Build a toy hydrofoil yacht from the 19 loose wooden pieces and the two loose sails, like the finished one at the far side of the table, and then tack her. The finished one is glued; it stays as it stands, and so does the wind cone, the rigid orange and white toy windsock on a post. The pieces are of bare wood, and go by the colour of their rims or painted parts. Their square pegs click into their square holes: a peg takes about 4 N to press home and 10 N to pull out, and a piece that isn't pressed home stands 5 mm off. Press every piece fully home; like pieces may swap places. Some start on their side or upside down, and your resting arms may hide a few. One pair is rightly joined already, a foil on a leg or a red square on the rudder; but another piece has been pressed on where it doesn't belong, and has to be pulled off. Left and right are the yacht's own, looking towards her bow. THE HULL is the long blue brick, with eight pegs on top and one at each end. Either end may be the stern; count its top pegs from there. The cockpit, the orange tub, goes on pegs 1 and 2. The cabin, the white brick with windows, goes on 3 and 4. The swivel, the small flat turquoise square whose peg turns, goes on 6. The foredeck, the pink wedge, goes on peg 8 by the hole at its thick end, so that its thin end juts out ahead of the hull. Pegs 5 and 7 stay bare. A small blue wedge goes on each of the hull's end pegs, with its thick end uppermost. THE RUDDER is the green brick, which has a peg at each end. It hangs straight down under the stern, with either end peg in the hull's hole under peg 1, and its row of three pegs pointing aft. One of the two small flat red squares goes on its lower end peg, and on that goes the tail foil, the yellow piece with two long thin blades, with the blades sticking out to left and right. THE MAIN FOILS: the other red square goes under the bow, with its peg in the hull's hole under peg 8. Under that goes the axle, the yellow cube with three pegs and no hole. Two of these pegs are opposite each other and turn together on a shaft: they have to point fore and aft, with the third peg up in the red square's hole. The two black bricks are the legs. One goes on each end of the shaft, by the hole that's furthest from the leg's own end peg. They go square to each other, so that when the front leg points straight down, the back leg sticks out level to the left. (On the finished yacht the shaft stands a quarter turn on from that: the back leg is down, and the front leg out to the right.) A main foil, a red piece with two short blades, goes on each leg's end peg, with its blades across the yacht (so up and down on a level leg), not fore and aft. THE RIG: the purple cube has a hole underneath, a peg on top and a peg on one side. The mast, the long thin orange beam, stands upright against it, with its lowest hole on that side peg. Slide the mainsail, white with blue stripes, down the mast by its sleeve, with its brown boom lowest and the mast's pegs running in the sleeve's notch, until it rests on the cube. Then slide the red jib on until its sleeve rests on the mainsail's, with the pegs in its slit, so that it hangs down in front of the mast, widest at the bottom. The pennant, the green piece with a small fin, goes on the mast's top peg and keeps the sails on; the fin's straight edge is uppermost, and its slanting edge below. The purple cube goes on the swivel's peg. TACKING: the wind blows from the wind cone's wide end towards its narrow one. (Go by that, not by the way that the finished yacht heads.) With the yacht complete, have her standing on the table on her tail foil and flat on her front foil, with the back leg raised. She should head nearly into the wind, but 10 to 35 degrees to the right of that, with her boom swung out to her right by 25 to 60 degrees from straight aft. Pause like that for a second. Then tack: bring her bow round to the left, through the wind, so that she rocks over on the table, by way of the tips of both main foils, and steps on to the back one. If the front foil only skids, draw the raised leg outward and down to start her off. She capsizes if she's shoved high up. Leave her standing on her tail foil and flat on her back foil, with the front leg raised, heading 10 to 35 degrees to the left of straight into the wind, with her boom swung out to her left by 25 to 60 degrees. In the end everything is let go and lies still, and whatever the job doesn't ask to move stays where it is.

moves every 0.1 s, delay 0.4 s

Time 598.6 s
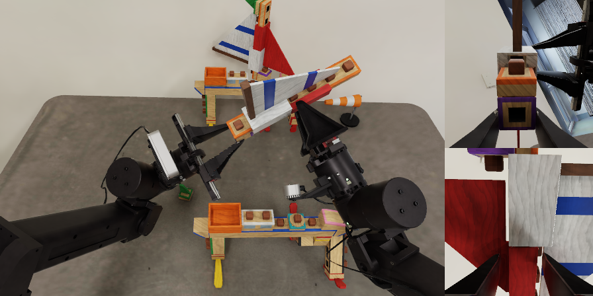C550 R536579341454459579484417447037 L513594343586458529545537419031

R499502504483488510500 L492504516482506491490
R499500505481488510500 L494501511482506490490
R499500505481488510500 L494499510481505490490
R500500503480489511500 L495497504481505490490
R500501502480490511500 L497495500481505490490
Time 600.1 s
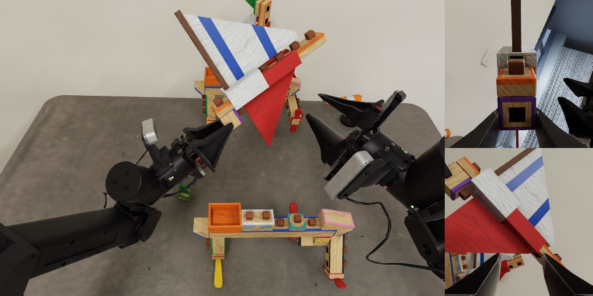C550 R540576341435490576534407516037 L508592345576455547522451416031

R503499489479495512500 L495500478483506489490
R503499489479495511500 L494501479483506489490
R502499488478495511508 L493503478483505489490
R502499487478496511508 L492503478483505489490
R501500489478497512505 L491505479484505489490
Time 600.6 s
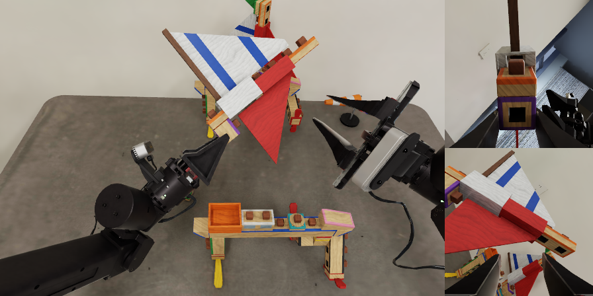C550 R542574336430501572548426547037 L506591334572458555504423436031

R500500490479497512500 L491506479484505488490
R499501494479497512500 L491507481485504489490
R498501497479497511500 L491507482486504489490
R497503501478497511500 L491507484488504491490
R497503503479498511500 L492506485489504492490
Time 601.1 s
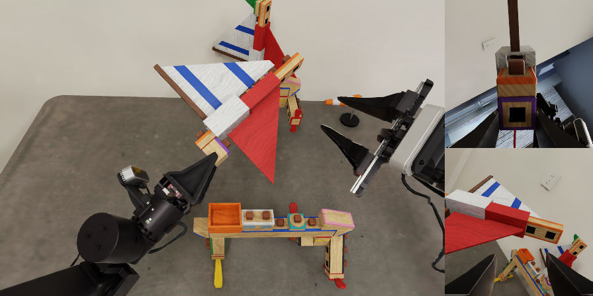C550 R543572332426508567555450567044 L502593325569462561488410458031

R496504504479498511500 L493505488491503493490
R496503505479498511500 L494505489492503493490
R495503506479498511500 L496505491494503495490
R496504507479499511500 L497503492496502496490
R496503506479499510500 L499500494499502497490
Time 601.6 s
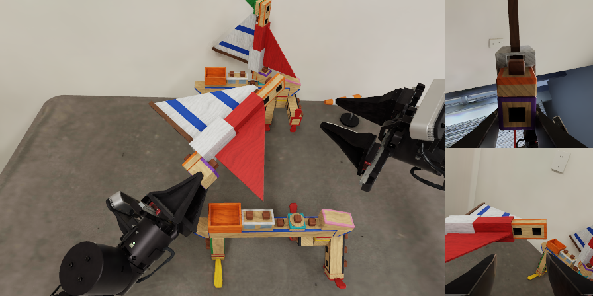C550 R542573333422515561559486579044 L497597318566465567472406479031

R496503506479499510500 L500498496
R496503506479499510500 L500496496
R496504506479499510500 L500495496
R496503506479499510500 L500495496
R496503506479500510500 L501496497
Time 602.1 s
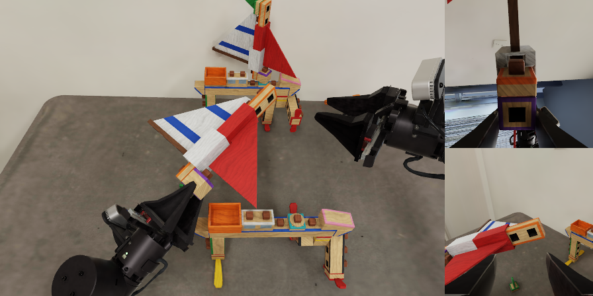C550 R540574336419520555558518579044 L496599316565468569468406486031

R497503506479500509500 L501498498
R497503506479500509500
R497503506479500509500
R497503507479500509500
R497503507479500509500
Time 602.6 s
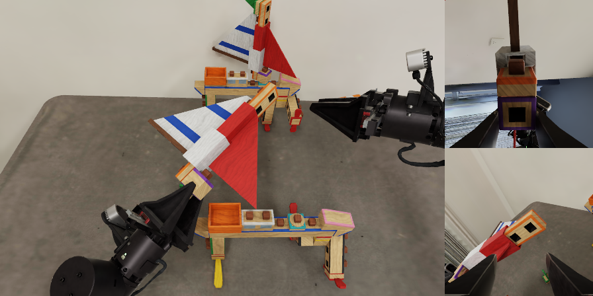C550 R539575340416524548553554566044 L496598315565465567466407485031

R497504506479500509500
R497503506480500508500
R497503506481500508500
R497503505483500507500
R496503505485501506500
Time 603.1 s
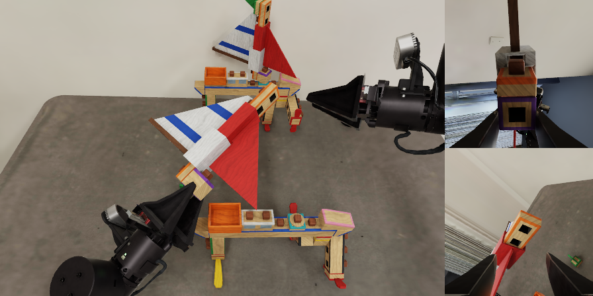C550 R538577343413526542545577545044 L496598315566465567467407485031

R496502505487500505500
R495503505489500504500
R493503504492499503500
R491503503495499502500
R491502503497499502500
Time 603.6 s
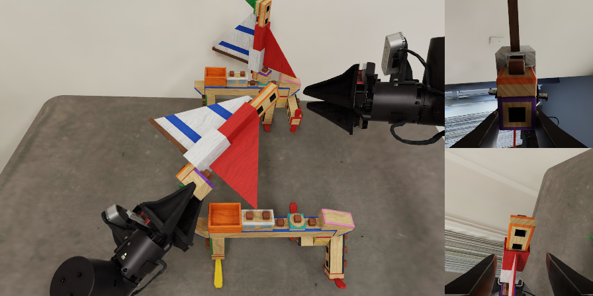C550 R537578346411527537537590523044 L496598315566465567467407485031

R493502503
R496502503
R498502502
R499501502
R499501502
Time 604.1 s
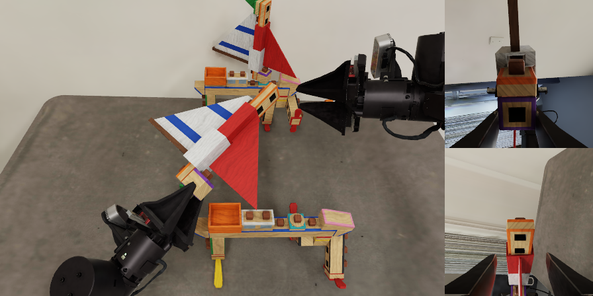C550 R535578347410527534533593515044 L496598315566465567467407485031

R499501502
hold
hold
hold
hold
R492502503
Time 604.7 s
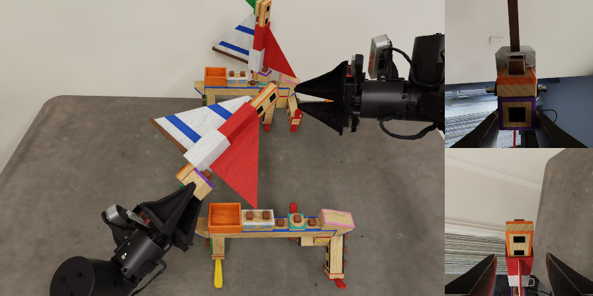C550 R534579347410526534533593515044 L496598315566465567467407485031

R485503505
R488503504
R491503505
R491503505
R489503504
R492503504
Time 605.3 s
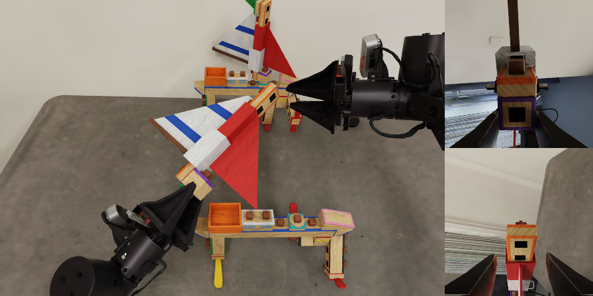C550 R530580349410526534533593516044 L496598315566465567467407485031

R495502503
R495503503
R494502502
R493503503
R494502503
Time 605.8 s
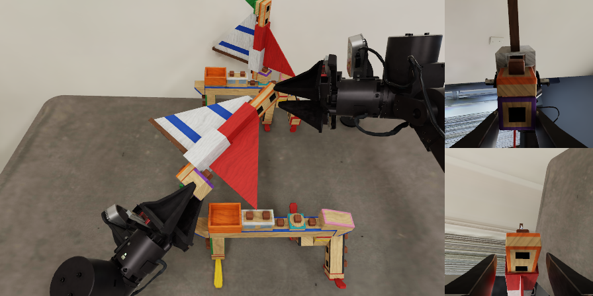C550 R526581350410526534533593516044 L496598315566465567467407485031

R497502502499500500460
R500501501499500500460
R501500500499500500469
R501500500499500500469
R501500500499501500469
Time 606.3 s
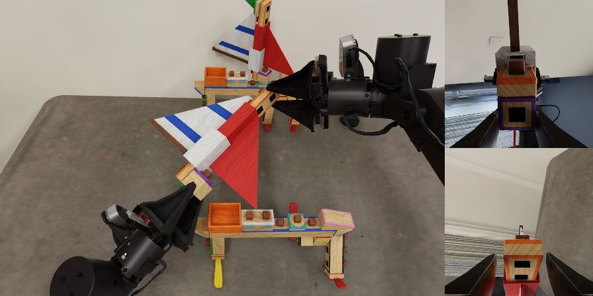C550 R524582351410527534533593516031 L496598315566465567467407485031

hold
hold
hold
hold
L500500499499500500515
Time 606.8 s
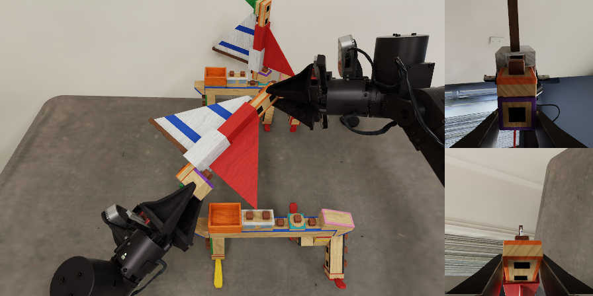C550 R524582351410527534533593516031 L496598315566465567467407485032

L500500500499500500515
L500501500499500500514
R499497499 L501503501
R499497499 L501503501
R499497498 L501503501
R499497498 L501503501
R499498498 L495508494
R499498499501498500490 L490513487498501501500
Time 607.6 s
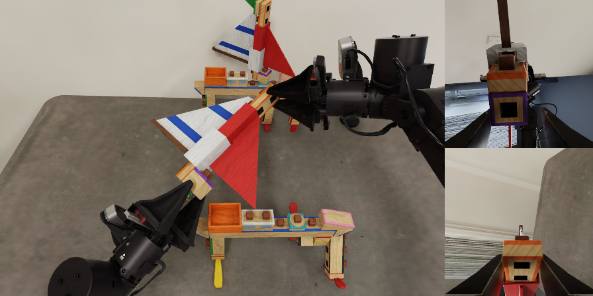C550 R524583352411528535534593514031 L496597315566465567466407484046

R499498499 L496524484495503502500
L504533485491506504500
R500503500 L507533488490506504500
R500503501 L508533489490506504474
L509535487489507504474
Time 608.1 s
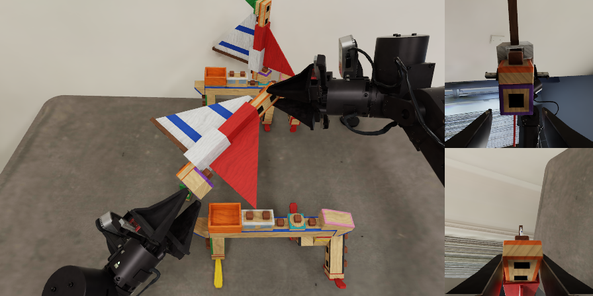C550 R524581352410527534534593516031 L494601311567467567467407487046

L510538487488507505485
L509538486488507505500
L508539485487507506500
L507538485487506506500
L504539486487505506500
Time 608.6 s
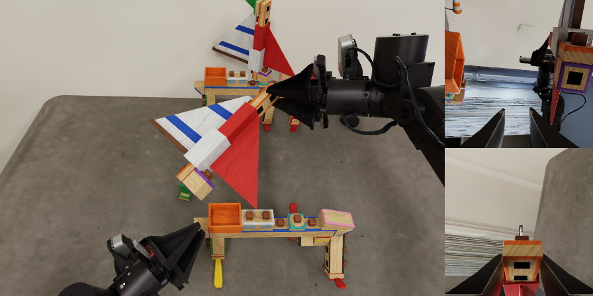C550 R524582352410527534534593516031 L498619304577485562474404508021

L500540488486503505500
L498538489487502505500
L489532503487495503500
L480527517487489502500
L483518516491489501500
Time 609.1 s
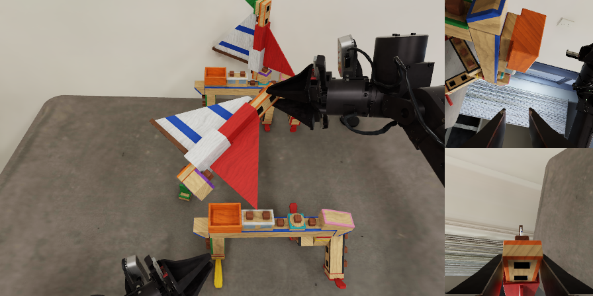C550 R524582352410527534534593516031 L501634298582503557484405528021

L482511520494488500500
L479505527495485499500
L483503521497489500500
L485501520497490500500
L483501524496488500500
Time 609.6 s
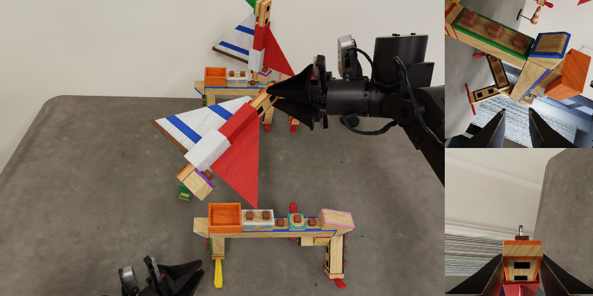C550 R524582352410527534534593516031 L495645303575515564483410541021

L479501530495486501500
L477502533494485502500
L484503522496490502500
L485504522495491503500
L482504528493489505500
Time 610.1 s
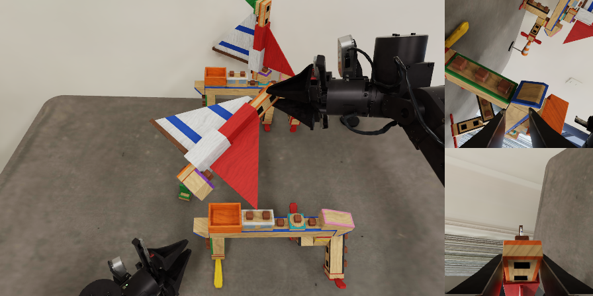C550 R524582352410527534534593516031 L487645315561519577474413542021

L482503531492489505500
L481505530490491507500
L480506531488491508500
L484506526489493507500
L482508524486495508500
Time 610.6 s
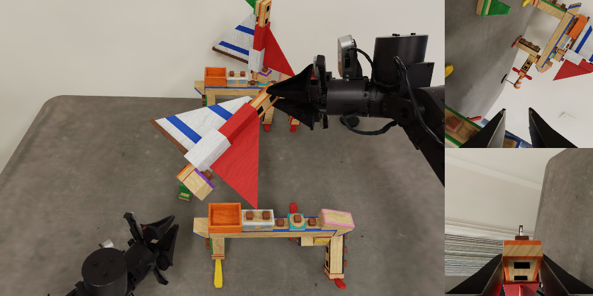C550 R524582352410527534534593516031 L480645328546528584471415544021

L478506526484495509500
L482505518488496507500
L481507515485497507500
L477506518482497507500
L475505518479498507500
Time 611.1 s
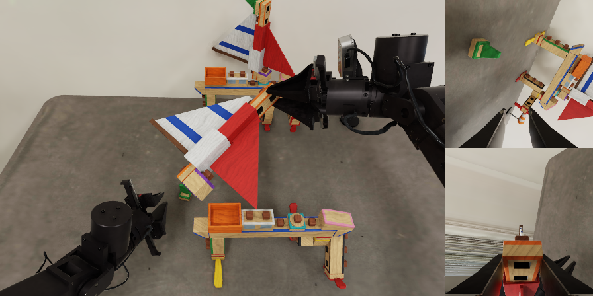C550 R524582352410527534534593516031 L471645343532548582474421556021

L477509511477500506500
L482510506476502504500
L485509503476503503500
L491509502477506502500
L495509502478508501500
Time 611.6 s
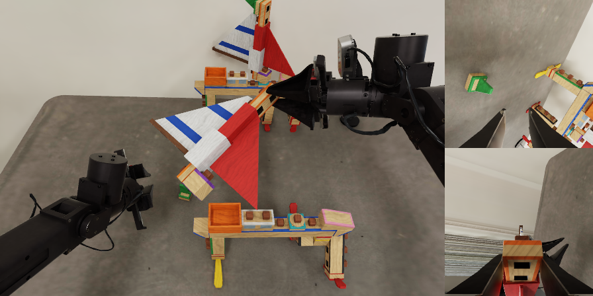C550 R524582352410527534534593516031 L462645353523571567478437574021

L501509503479511499500
L504509503479512498500
L509511504481514497500
L511512504482515496500
L514514504484516495500
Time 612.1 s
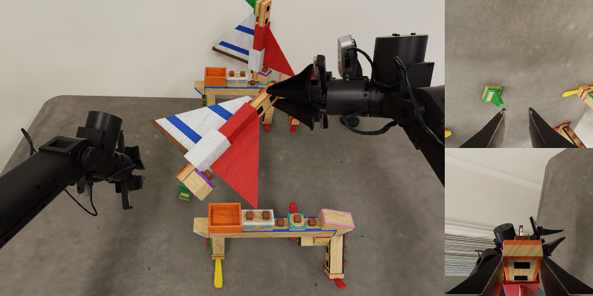C550 R524582352410527534534593516031 L459647358528589535488467594021

L515515503485516494500
L516518501487515494500
L514518499489513494500
L509513497492509496500
L508511496494507497500
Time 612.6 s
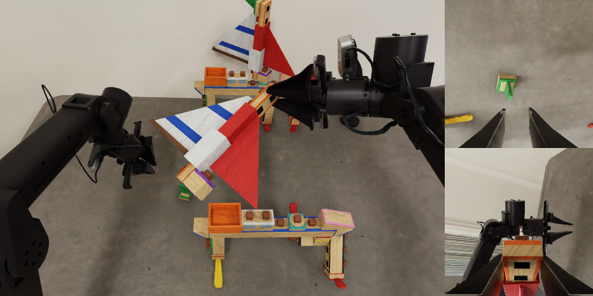C550 R524582352410527534534593516031 L466651363539592509507487599021

L508511497494506497500
L508513497494506497500
L504510496495504498500
L503508495496503499500
L502508496497502500500
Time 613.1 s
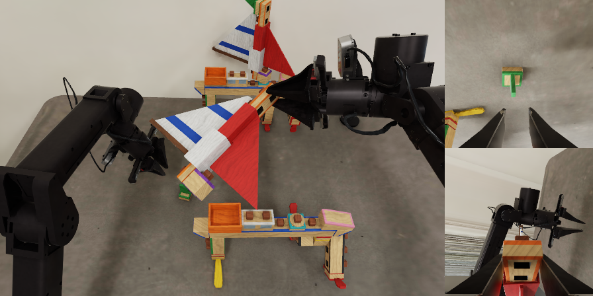C550 R524582352410527534534593516031 L471656365546589494521495598021

L503511496497502500500
L504511496497502500500
L504512497497502499500
L502510497497501499500
L501507497
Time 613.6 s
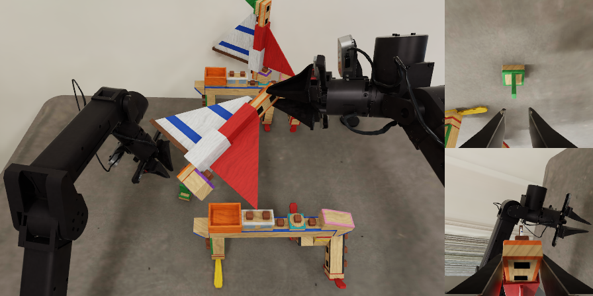C550 R524582352410527534534593516031 L473658364548587490525498597021

L499505498
L499505498
L499505497
L499505497
L499504498
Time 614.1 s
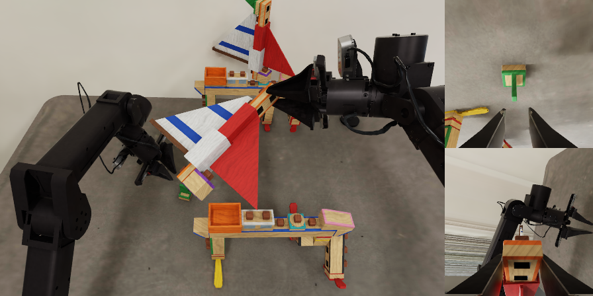C550 R524582352410527534534593516031 L475660364549586488527498596021

L499503498
hold
hold
hold
hold
L503506499
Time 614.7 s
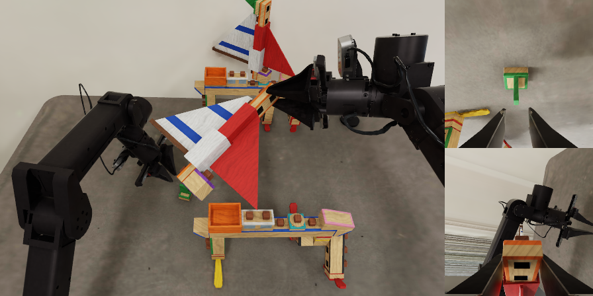C550 R524582352410527534534593516031 L474661363549586486527500596021

L507512498
L510516499
L511514500
L509511501
L508508502
L506507502
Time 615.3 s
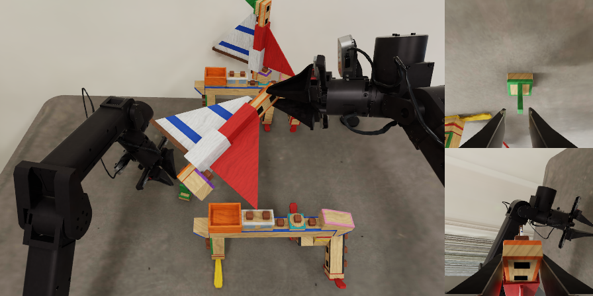C550 R524582352410527534534593516031 L476666362549586485527502596021

L505506501
L505506501
L505505501
L505506501
L504505501
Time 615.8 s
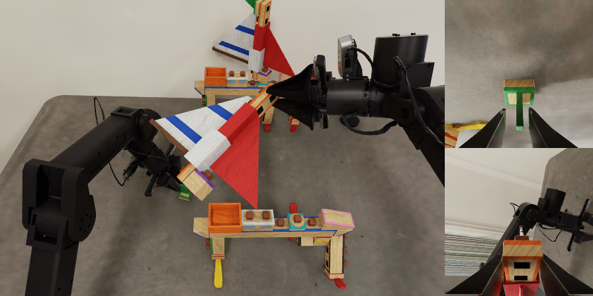C550 R524582352410527534534593516031 L479671361549586485528501596021

L503503502500499500480
L502501502500499500480
L501501501500500501492
hold
hold
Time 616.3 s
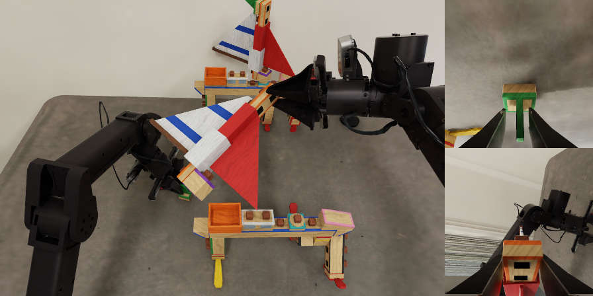C550 R524582352410527534534593516031 L481673361549586486527501596007

hold
hold
hold
hold
hold
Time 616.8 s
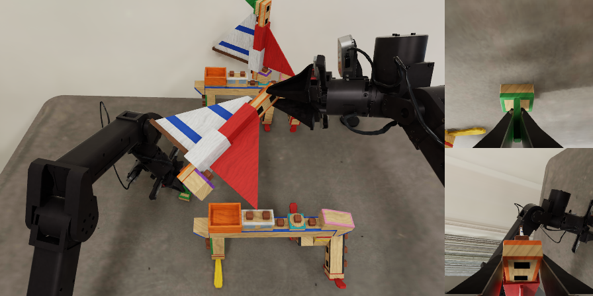C550 R524582352410527534534593516031 L481673361549586485527501596006

R505502493501501497490 L500489501
R510505486502502494490 L500478501
R516503488507504491490 L503466501505504498496
R519501495512505490490 L506461501509509496496
R514502500510504492490 L506470501508508496496
R515501501511503491490 L508471500509510495496
R519499501514503489490 L509467500512513494496
R516498501511503492490 L507472501510510495496
R515496502513503491490 L508470501511510495496
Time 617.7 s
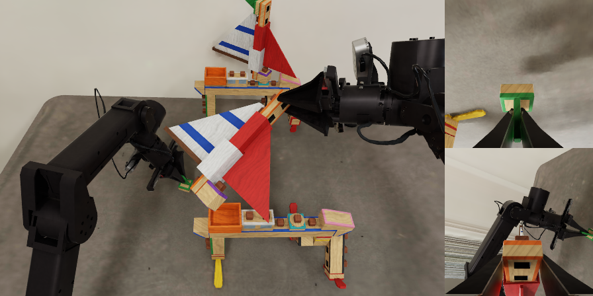C550 R530582348415533540545586524031 L482661363549587490533492594006

R518496503515502489490 L508468499513513495496
R522496505517503487490 L510461499516516494496
R521496504517502487490 L511459498517516493496
R519498503517501486490 L511463496517516494496
R518499504518500486490 L511465496517517494496
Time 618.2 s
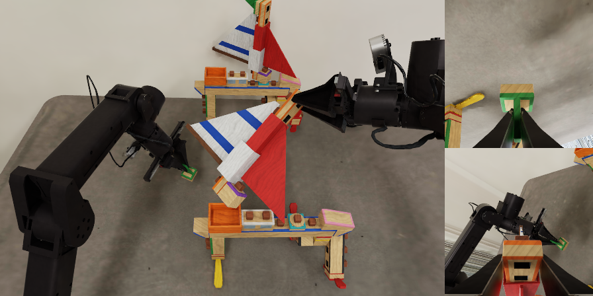C550 R538581348422537550558571539031 L485647364553585496548473583006

R517501504518498485490 L511466497518517494496
R516502504518497485490 L510469496517517495496
R513505504517495485490 L510472496517517495496
R511508503517494485490 L510473495517518495496
R508510502516492485490 L511475495517518495496
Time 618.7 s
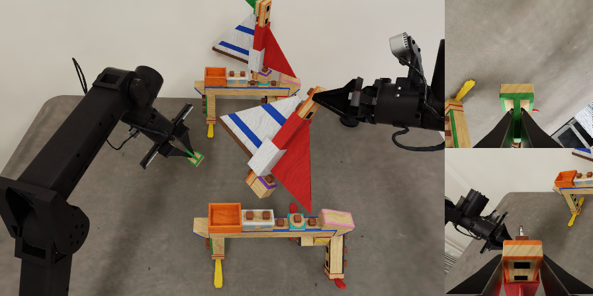C550 R545580349428538558569549553031 L489634362559581502562453563006

R505511501516491485490 L511477495518518496496
R501512500516489486490 L511479495518518496496
R499515500516488487490 L511479496518518495496
R497515499516487487490 L511480496519518495496
R495515498516486487490 L511480496519518495496
